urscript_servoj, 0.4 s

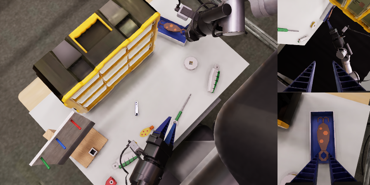R joints -35 -62 77 -73 -46 11 -58, 363 -366 57, 47 14 -87, 31 -95 1, 25. L joints -7 40 -73 -87 11 -30 -37, 145 -41 175, 34 -91 -24, 63 3 78, 44. Camera 178 82 1016, 14 -14 -98, -71 -71 0
servoj([-0.6119, -1.0753, 1.3468, -1.2726, -0.8114, 0.1969, -1.0087]) # right
rq_move(194) # right
servoj([-0.1221, 0.7044, -1.2685, -1.5098, 0.1996, -0.5179, -0.6412]) # left
rq_move(147) # left

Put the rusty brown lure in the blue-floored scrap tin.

servoj([-0.6298, -1.0353, 1.3869, -1.2048, -0.8437, 0.1589, -1.0268]) # right
rq_move(255) # right
rq_move(148) # left
